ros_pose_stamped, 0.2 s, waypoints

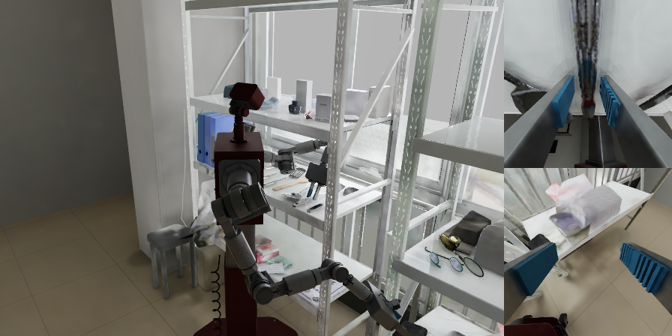R 516 -390 -106, 74 -3 -67, -2 -100 2, 74. L 354 391 15, -34 -25 -91, 60 -80 0, 30. Base. Head 50 46. Camera -23 -1387 825, 4 94 -34, 100 -4 0
right_pose: {position: {x: 0.5165, y: -0.3897, z: -0.1063}, orientation: {x: 0.915, y: -0.008, z: 0.403, w: 0.013}}
right_gripper: {position: 0.0740}
left_pose: {position: {x: 0.3536, y: 0.3907, z: 0.0148}, orientation: {x: 0.926, y: 0.309, z: -0.206, w: 0.067}}
left_gripper: {position: 0.0304}
base: {forward: 0.0000, left: 0.0000, turn_left: 0.000}
head: {pan: 0.869, tilt: 0.798}

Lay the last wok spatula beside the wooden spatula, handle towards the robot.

right_pose: {position: {x: 0.5164, y: -0.3898, z: -0.1063}, orientation: {x: 0.915, y: -0.008, z: 0.403, w: 0.013}}
left_pose: {position: {x: 0.3536, y: 0.3938, z: 0.0211}, orientation: {x: 0.933, y: 0.288, z: -0.202, w: 0.069}}
left_gripper: {position: 0.0289}
head: {pan: 0.867, tilt: 0.798}
